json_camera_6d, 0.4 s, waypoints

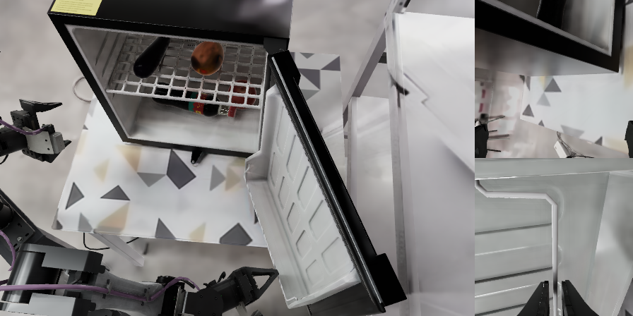R 73 251 783, 89 -26 37, -21 50 84, 8. L -421 -81 870, 60 -35 72, 4 91 41, 89. Camera 960, 0 -44 -90
{"right": {"position": [0.073, 0.251, 0.783], "rotation": [0.407, 0.827, -0.388, -0.207, 0.498, 0.842], "gripper": 0.008}, "left": {"position": [-0.421, -0.081, 0.870], "rotation": [0.803, 0.220, -0.554, 0.037, 0.909, 0.414], "gripper": 0.089}}

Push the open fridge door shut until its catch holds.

{"right": {"position": [0.041, 0.254, 0.792], "rotation": [0.304, 0.861, -0.408, -0.250, 0.485, 0.838], "gripper": 0.001}, "left": {"position": [-0.424, -0.089, 0.839], "rotation": [0.725, 0.265, -0.636, 0.083, 0.883, 0.463], "gripper": 0.089}}
